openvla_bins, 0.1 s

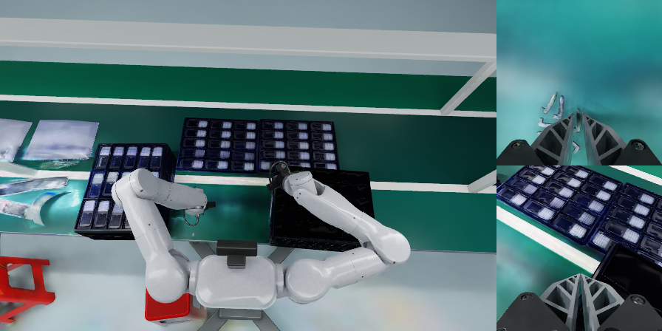R 114 49 1169, -28 -11 95, 89 -40 21, 0. L -223 214 1380, -3 26 97, 100 -7 5, 8. Camera 1338, 1 -46 -89

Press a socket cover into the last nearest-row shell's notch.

128 128 128 128 128 128 0 128 128 128 128 128 128 0
